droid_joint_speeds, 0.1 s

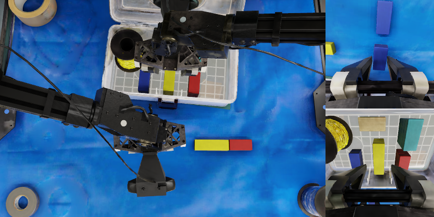R joints -10 26 -5 1 70 84, 85 -9 88, 0 -1 -100, -8 -100 1, 51. L joints -10 25 6 0 59 76, -77 36 43, 0 1 -100, -7 100 1, 26. Camera -159 6 787, 21 0 -98, 0 -100 0

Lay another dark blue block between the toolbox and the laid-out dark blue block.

[0.00, 0.00, 0.00, 0.00, 0.00, 0.00, 0.18, 0.00, 0.00, 0.01, 0.00, -0.01, 0.00, 0.78]
